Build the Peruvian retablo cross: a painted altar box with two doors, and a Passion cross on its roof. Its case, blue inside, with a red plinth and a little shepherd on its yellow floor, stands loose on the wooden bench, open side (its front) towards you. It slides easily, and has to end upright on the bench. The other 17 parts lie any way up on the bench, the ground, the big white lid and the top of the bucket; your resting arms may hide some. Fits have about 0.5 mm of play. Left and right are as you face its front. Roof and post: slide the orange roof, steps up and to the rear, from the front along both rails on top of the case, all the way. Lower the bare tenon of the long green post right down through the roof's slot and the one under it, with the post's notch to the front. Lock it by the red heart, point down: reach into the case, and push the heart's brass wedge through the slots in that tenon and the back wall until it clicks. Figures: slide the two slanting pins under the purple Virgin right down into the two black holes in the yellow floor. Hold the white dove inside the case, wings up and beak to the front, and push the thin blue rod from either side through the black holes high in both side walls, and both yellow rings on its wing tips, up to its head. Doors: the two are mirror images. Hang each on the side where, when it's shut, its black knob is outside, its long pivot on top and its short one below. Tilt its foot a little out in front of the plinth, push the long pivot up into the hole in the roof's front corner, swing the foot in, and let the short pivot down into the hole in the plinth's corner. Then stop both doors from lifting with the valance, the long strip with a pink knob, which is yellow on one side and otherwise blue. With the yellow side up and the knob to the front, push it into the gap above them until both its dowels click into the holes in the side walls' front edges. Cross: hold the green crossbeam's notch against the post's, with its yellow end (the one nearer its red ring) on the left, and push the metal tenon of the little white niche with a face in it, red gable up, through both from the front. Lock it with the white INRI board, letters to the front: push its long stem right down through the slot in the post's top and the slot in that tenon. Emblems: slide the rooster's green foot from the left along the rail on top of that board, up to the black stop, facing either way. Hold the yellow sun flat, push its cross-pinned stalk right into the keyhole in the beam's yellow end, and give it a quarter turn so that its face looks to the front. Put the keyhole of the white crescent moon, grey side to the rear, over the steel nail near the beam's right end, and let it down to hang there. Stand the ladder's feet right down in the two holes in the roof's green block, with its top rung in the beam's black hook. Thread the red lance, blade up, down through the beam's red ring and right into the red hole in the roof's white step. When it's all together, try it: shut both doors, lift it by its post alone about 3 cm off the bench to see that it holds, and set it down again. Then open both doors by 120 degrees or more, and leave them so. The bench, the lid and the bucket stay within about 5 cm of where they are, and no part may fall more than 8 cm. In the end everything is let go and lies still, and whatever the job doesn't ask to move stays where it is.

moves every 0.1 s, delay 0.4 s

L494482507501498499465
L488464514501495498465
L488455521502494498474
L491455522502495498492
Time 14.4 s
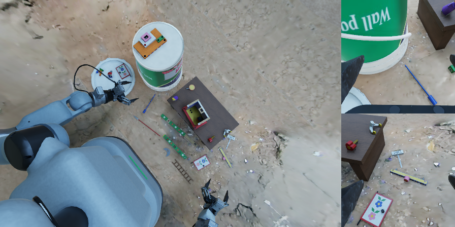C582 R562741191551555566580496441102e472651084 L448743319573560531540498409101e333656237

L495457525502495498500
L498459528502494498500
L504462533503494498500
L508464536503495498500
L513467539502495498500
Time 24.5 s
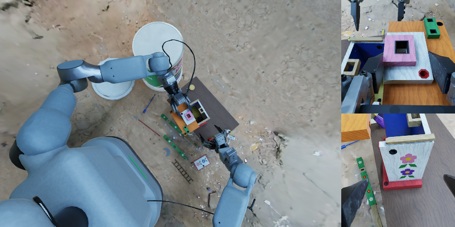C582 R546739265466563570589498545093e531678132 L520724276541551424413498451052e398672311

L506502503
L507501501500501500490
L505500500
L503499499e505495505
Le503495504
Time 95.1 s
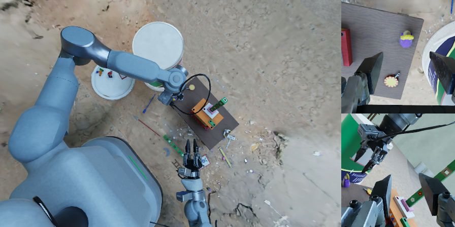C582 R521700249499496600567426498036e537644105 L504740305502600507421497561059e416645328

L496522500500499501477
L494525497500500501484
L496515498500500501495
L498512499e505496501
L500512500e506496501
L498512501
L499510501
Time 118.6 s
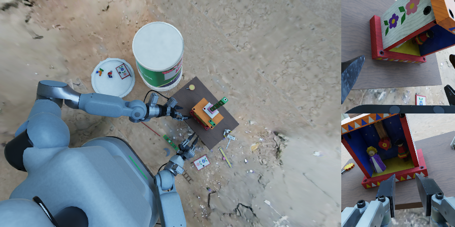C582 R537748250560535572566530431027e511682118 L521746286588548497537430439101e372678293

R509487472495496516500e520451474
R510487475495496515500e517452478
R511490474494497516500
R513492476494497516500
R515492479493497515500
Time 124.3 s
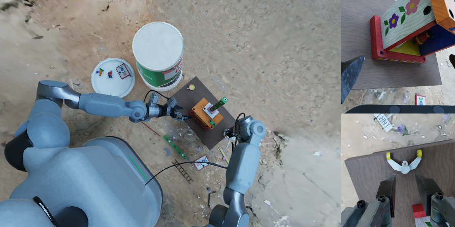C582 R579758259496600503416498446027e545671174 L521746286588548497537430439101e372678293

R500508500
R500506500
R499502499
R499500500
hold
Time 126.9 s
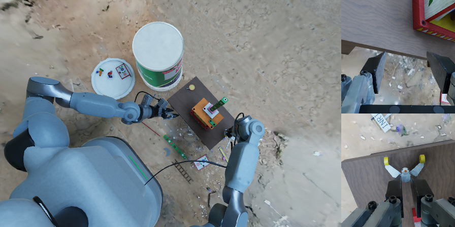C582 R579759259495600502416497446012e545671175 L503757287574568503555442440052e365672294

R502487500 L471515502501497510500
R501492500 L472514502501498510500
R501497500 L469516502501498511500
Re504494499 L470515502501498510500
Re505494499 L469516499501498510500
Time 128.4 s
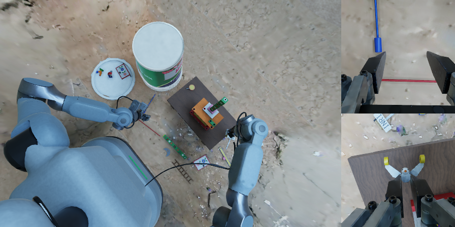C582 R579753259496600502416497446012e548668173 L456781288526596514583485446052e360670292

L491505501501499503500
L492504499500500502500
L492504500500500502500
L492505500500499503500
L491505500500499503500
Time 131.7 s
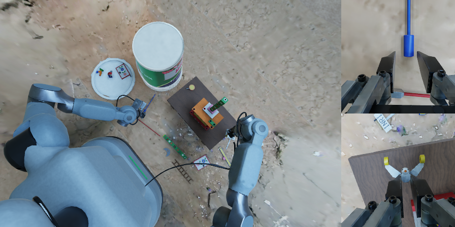C582 R579753259496600502416497446012e548668173 L448798296514598516585497448027e365677289

L503500498
L503500498
L503500498
L503500498
L502500499
L502500499
hold
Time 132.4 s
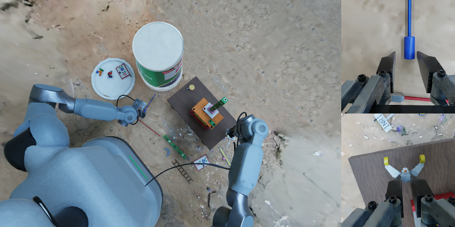C582 R579753259496600502416497446012e548668173 L449799296514598516585497448027e365677288

hold
L500500501501500500473
L500500501501500500473
L500500500500500500484
L499500500500500500489
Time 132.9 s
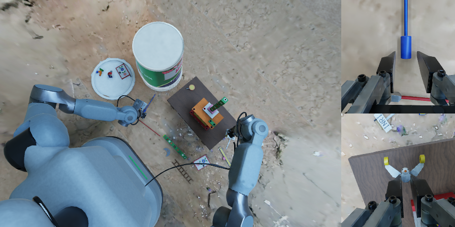C582 R579753259496600502416497446012e548668173 L449799295514598515585496448027e365677288

L499500500500500500489
L499500500500500500489
R508503488501499494490 L499493500
R516506475502499487490 L499486500
R511508474502499489490 L501485501
R507507476502498489490 L502482502501501499490
R514505473503499486490 L500478502502503499490
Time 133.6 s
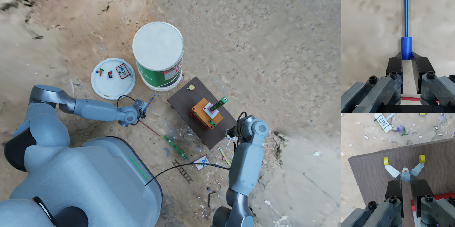C582 R581752258500600503416501446012e548668170 L449799295514598516585496447012e365677289

R509505477502499490490 L500482502502503499490
R507503477502499489490 L501479502504505497490
R513499474503498485490e481513464 L500474503507507496490
R506502478501499491490e480515474 L499482499504505498490
R502501481502499491490 L499483496504508497490
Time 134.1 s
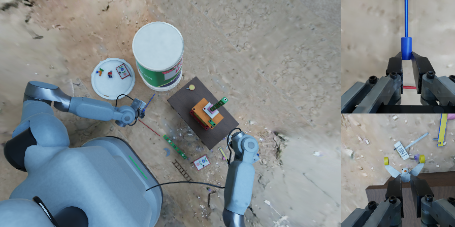C582 R589756243522597506419522445012e545671152 L449790295516597517583496445012e362672291

R511494478504498484490 L499477502508511496490
R510494471503498483490 L497474500509513496490e486478506
R506492474502497483490e470511466 L499474497508514496490e487477506
R504487478502497483490e466514470 L497475499507514497490
R499488480503498485490 L499475501507514497490
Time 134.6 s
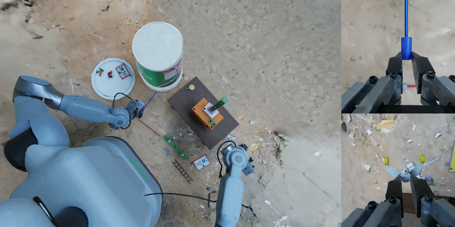C582 R597754232547588512429545446012e537674138 L449780298525593526574499433012e357664294

R500482483502497483490 L499476500507514498490
R499480485501497482490e465511479 L499476500507515498490
R494480491502497483490e459517484 L500476501506515499490
R491481493502497485490 L499477501506515500490
R489477497501496484490 L501477502506515500490
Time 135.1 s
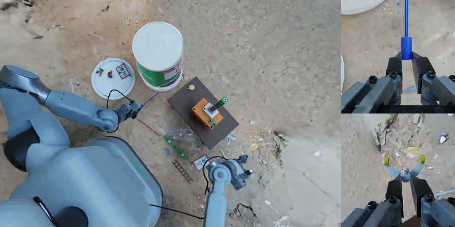C582 R602747222570569518449566445012e526677123 L449768299537587532557506418012e353653299

R488475501500496483490e461515495 L500478502505515501490
R484476506500496484490e460517500 L501478503505516502490
R482476507499496484490 L502478504505516502490
R480477511498496485490 L504479505505515502490
R478479515498495486490e469512506 L504481505505514503490
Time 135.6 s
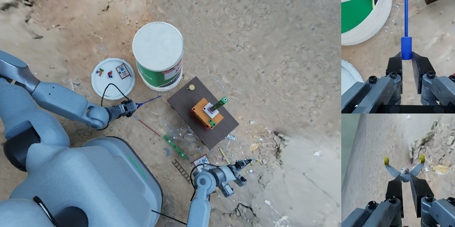C582 R600731220589538526482580444012e508683116 L450755301547583529529517406012e353637307

R483487512499497491490e470511507 L504486504503509502490
R484490510498497492490 L506486505503509501490
R481485515497496489490 L507485505504512502490
R481488515498496490490e470510510 L506486507503510502490
R480491516498496491490e463511513 L508486507503509502490
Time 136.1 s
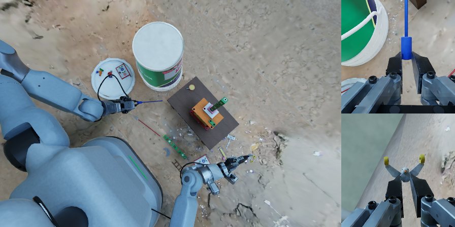C582 R591718227594514532508581441012e492689118 L451746302550583524505525403012e355622312

R479492515496496490490 L509486508504511502490
R480493516496496491490 L510486507503510501490
R477494518496495491490e471506512 L509488508503510502490
R474494522495494490490e465507514 L511487509504511503490
R478499516495496493490 L512487510504509503490
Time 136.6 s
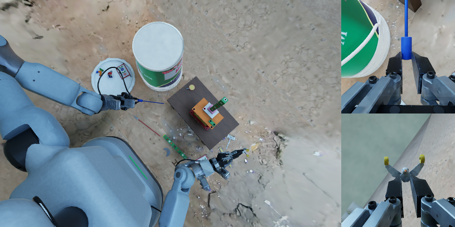C582 R581708236592496540529574439012e480693123 L454740304551584518484529406012e357614314

R479501517494495492490 L515488510504510502490
R473501521493493491490e486502507 L518489510504512502490
R476503519495494492490e484502508 L515490513504509502490
R477507516494494493490 L521491514503509502490
R474510518492493492490 L526493514503511503490
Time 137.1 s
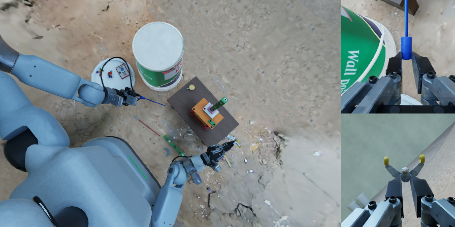C582 R571704245586485548546563437012e472695127 L458736307549586513467532411012e357609314

R477509516493494493490 L525493516504508501490
R478514514493493494490 L527495516504507500490
R475517515491492493490 L532498515503509501490
R479516512492493494490e499499498 L530496515503507500490e502550493
R481518509493493495490 L531497516503505500490e508549494
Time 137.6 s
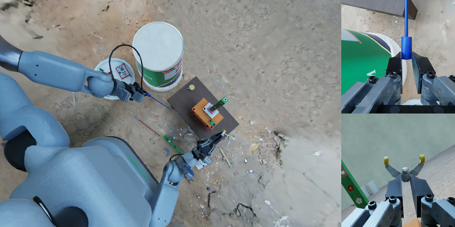C582 R557704256576478561564546438012e469696128 L468732312545589508447534423012e356619313

R479523508491493495490 L533502514502505500490
R480524507491493495490 L534501513502504499490
R480526506491492495490 L532503512502503499490
R480530504490492495490 L534505511501503499490
R482527503491493496490 L530505509501502499490
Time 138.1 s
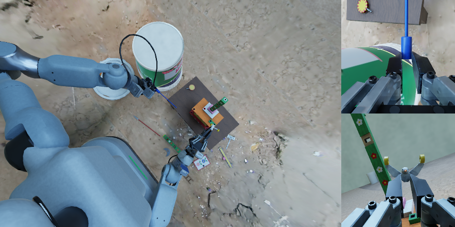C582 R546711263564479574576529442012e470695127 L483733317544590506435536433012e359641311

R482529502491492497490 L527504507501501499490
R482531500491492496490 L524504504501502499490
R485531499491493496490 L522504503
R491519500494496498490 L512502503e510513497
R493515499496496499490 L507501500e505510496
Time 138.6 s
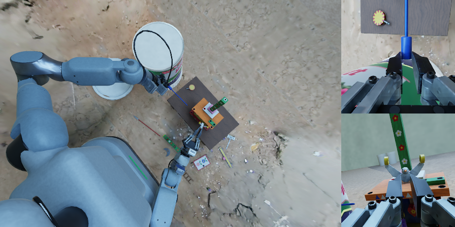C582 R536724265551486585586515451012e473694124 L498736321545589506432539437012e370656311

R492516499496496499490 L506499499
R493517498495496499490e497500500 L506499499
R493514499496497499490e495500500 L506499500
R497512498497498499490 L504500499
R496511498497498499490 L503500499
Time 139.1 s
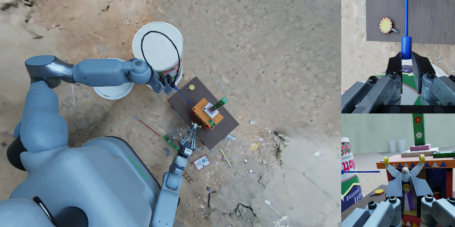C582 R531734265543493590590506457012e476693122 L504737321546589506432539438012e376662311

R496508499498498499490 L503500500
R496508499498499500490 L503500500
R496509499497499499490 L503500499
R496509499497498499490 L503500499e501507495
R498507499 Le500507495
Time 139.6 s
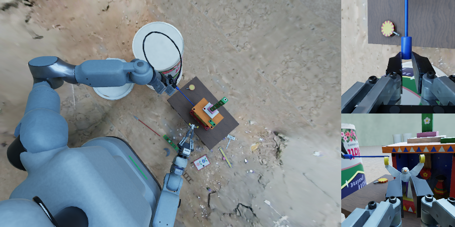C582 R528738265539496592592502462012e476693122 L506737321546589506432539438012e378664311

R500504499e494501502
R500502500e493501502 L501499502
R501503499
R500503499
R499502499
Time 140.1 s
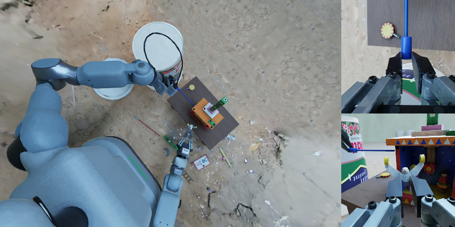C582 R527740265536498593593500464012e476693121 L507737320546589506432539438012e379666310

R499502499
R499502500
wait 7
L502499499499500502490
L504497498498499505490
L504497500499499504490
L503498500
hold
hold
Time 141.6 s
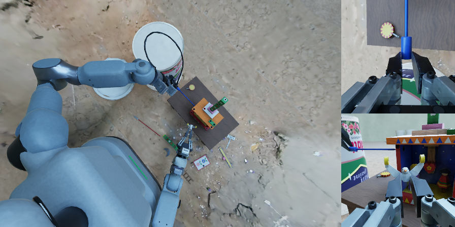C582 R526741265536499593593500464012e475693122 L507737320544590505431537438012e380666310

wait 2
L500501499
L501500499
L502500498
L502500498
L502500498
L502500498e501507495
L502500498e501509494
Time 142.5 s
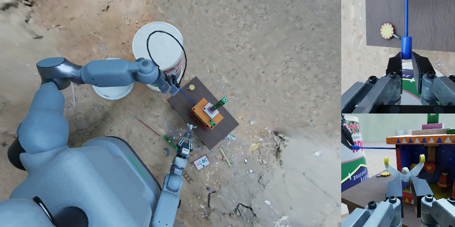C582 R526741265536499593593500464012e475693122 L508736320541591505431535437012e383667311

L502500498
L502499499
L502499499
L501499498
L501499498
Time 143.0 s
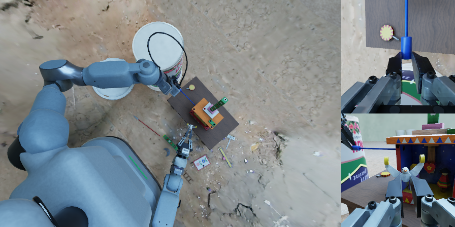C582 R526741265536499593593500464012e474693122 L509737319541591505430535437012e384669310

L501499499
L501499499
L501499499
L501499499
L501499499
L501499499
L501499499
L501499499
L501499499
L501499499
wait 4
R508500506500506501490 L502500498
R515500512499512501490 L503500497
R516498516499513501490 L503500497
R517498515500513501490 L502500498
R518497515500513501490 L502501497
R517499515499513501490e503508521 L501501496e504510493
R510498509500508501490e515505509 L500502497e503511492
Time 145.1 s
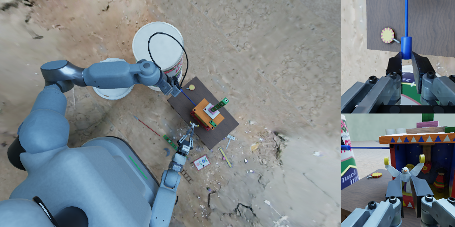C582 R531742268549501587587501451012e471695127 L510736318542591505431535437012e385670309

R505497510500505500490 L500502496
R508500509499507500490 L500501498
R506498509500505501490e511504510
R506498507500504501490e518504506 L501501498500500501490e505508494
R506498507500504499490 L501501498e506510493
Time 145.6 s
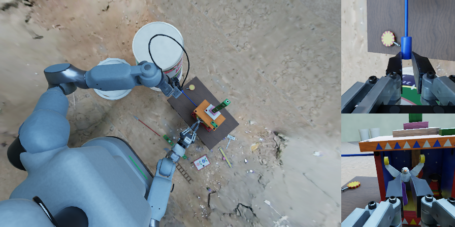C582 R539741273565503576576501435012e469699136 L512736317542591505431535437012e386673307

R503498508501503500490 L501501497
R503499506500503500490e513502506 L499502499
R505499505500504500490e518502506 L500502499500499501490
R504498507500503500490 L500501498e505509493
R502499505 Le504510492
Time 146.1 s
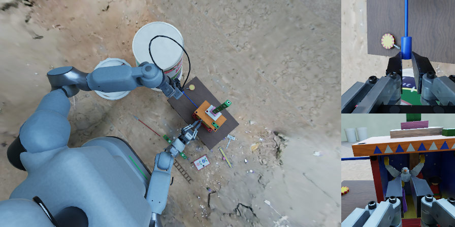C582 R542741276572503570570502428012e472701142 L512736315541591505430535437012e388676305

R501499503 L501501497
Re519500498 L501501498
Re519500498 L500501498
R499497503 L499501500e503504497
R498498501 Le503503497
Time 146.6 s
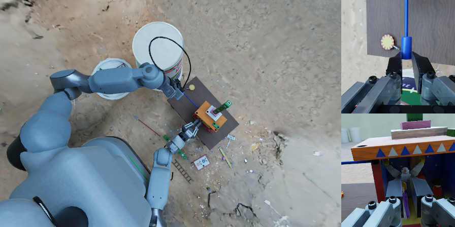C582 R544741277575504566566502425012e475701144 L513736315541591505431535437012e389678303

L499502500
L499502500
L499502500
L499502500
L498502500
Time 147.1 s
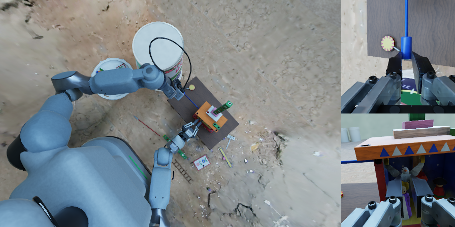C582 R544741278575504566566502425012e479701144 L513736314541591505431535437012e389679302

L498502500
R501500500500498500490 L499502501
R502501499500497499490 L499502501
R502500498500497499490 L499502501
R502500499500497499490e518498494 L499501501
R502499500e516498497
R501498502
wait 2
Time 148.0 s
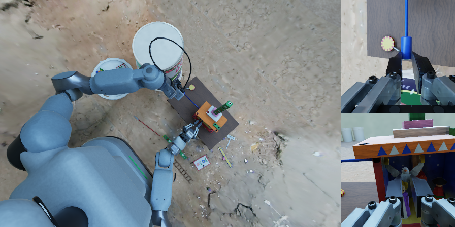C582 R544741277572504569569501428012e482701142 L514736314541591505431535437012e389679302

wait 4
L501501498
L503500496
L504500495
L504500494
L504500495e506508492
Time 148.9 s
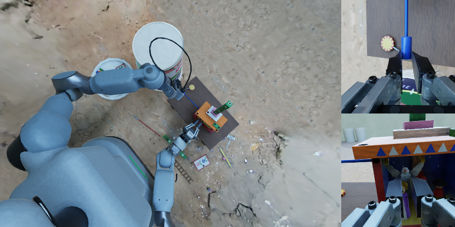C582 R544741277572503570570501428012e485700141 L514736314541591505431535437012e390680302

L504500495e506509491
L504500494
L503499494
L500500500500500500490
hold
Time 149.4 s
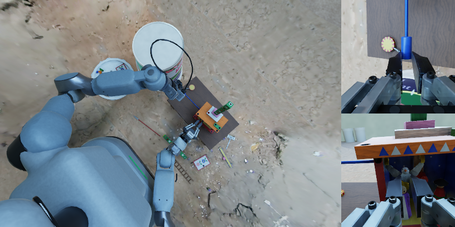C582 R545741277572503569569501428012e485700141 L515737313540591506431535437012e391681301

hold
hold
L499500501
L498500502
L498500502
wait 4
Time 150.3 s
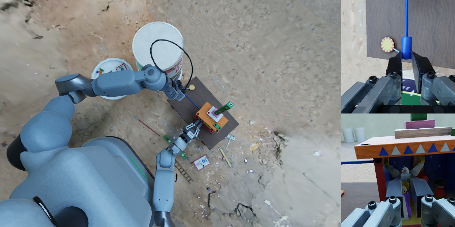C582 R545741277572503569569501428012e485700141 L514737314540591506431534437012e391682300

hold
R502500499
R503500498499501500490
R503500498
R503500497
R503500497
R503500498
R503500498
R503500498
R503500498
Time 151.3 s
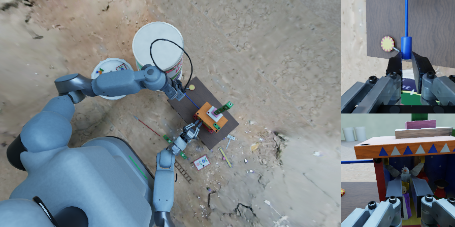C582 R544741277572504569569500428012e485700141 L514737314540591506431534437012e391682300

R503500498
R503500498
R502500498
R502501498
R501501499
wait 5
L501499497501499501490
L501498495501498501490
L502498492
L502499494
L502500496
L502500496
